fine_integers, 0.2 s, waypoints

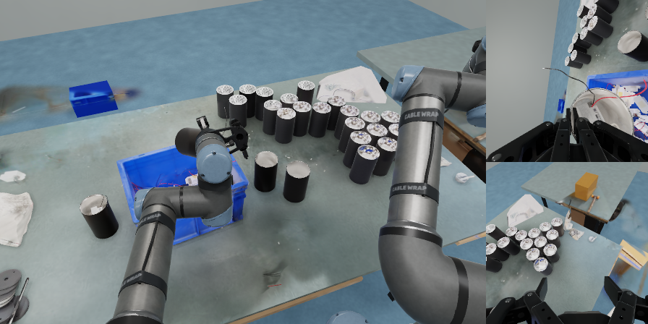R 344 -709 574, 36 -46 -81, -83 -56 -4, 88. L 586 -43 464, 88 -15 -45, -47 -15 -87, 7. Camera -164 113 1103, 66 -24 -71, -34 -94 0
34382,-70928,57388,24409,-13152,8192,8758,58564,-4320,46360,-16509,15565,-11710,664

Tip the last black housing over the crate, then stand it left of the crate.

34386,-70924,57388,24424,-13151,8169,8760,65387,974,48616,-11889,14950,-12020,5
